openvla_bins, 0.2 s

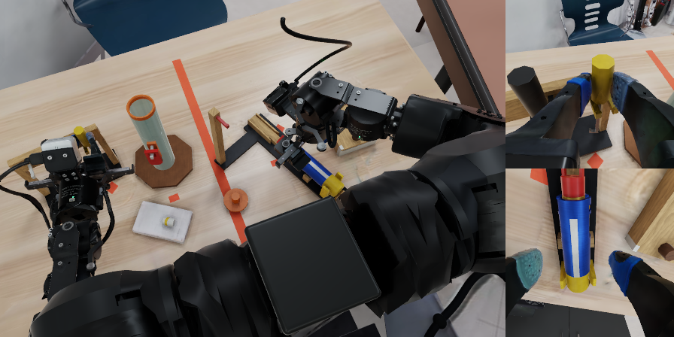R 106 -33 806, 7 34 94, 72 -67 19, 56. L -286 -53 724, -17 -81 57, 98 -16 8, 16. Camera 798, 0 -42 -91

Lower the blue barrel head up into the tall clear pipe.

127 132 135 127 129 128 152 128 128 128 128 128 128 0
